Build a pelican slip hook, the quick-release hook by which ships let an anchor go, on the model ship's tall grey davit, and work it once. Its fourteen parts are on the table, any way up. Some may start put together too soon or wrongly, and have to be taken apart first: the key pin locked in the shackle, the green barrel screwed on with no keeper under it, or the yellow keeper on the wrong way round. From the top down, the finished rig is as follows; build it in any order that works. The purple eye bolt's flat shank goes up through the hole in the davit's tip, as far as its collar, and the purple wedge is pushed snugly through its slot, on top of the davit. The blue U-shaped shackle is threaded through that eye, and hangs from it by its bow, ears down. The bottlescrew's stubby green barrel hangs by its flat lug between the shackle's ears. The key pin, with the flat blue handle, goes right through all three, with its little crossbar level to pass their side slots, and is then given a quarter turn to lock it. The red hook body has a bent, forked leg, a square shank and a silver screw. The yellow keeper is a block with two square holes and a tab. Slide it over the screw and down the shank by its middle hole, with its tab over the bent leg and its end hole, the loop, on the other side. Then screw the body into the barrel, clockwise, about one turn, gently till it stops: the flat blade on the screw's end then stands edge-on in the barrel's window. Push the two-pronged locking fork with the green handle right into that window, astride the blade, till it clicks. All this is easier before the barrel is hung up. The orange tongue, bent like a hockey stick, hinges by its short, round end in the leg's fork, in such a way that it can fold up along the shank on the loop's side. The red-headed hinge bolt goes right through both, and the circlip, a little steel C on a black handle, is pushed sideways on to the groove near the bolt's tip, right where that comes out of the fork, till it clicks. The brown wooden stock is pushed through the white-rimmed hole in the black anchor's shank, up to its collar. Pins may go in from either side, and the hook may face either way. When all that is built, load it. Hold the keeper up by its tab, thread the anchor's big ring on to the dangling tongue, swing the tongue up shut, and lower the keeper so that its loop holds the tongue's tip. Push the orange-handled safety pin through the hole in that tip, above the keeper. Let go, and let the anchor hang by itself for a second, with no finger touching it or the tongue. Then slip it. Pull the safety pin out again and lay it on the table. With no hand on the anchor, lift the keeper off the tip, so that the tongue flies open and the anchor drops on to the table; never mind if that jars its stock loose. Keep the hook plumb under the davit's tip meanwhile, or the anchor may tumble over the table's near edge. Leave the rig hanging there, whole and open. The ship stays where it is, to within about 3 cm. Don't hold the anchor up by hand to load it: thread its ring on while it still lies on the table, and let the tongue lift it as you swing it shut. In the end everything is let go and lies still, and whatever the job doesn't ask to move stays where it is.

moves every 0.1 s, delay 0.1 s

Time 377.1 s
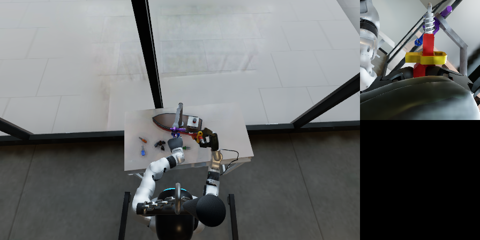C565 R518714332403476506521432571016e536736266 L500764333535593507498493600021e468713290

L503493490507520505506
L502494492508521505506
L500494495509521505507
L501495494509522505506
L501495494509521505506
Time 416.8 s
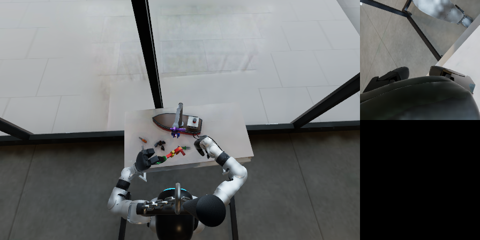C565 R533747316529577443444562555031e559698284 L475718305597520517519402504024e427725255

R493503510525497499500 L493500525501480488490
R491503511525497499505 L500505528501481488490
R490503511525498500500 L504509529501481490490
R486503512525498500500 L510512531501482490490
R483503512525497500500 L514516531500482491490
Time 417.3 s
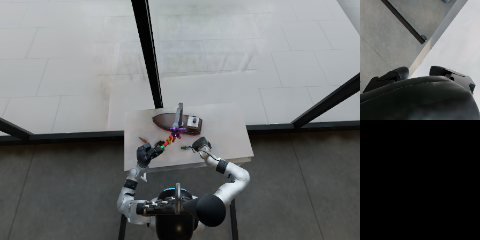C565 R530750319533590472443542571032e560702282 L475718317589498545495400504024e435732256

R479503512526497499500 L512513520499489495490
R478504512526497499500 L508510507499495500490
R474504513526497499500 L505505499
R475504514526498499500 L506503498
R474505514525499499500 L507503498500502502490
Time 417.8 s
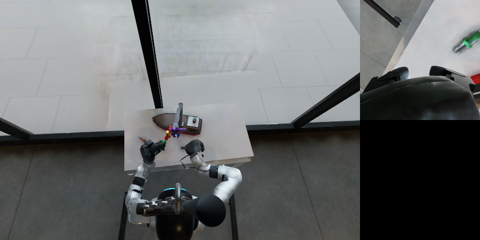C565 R521753323535594503440520578032e555710283 L476720323583492555488401504024e442735259

R472506513525499499500 L507503498500502502490
R473507513524499499500 L505502498
R476507512521499499500 L503501499
R478505510518499499500 L502500499
R486506510513499499500
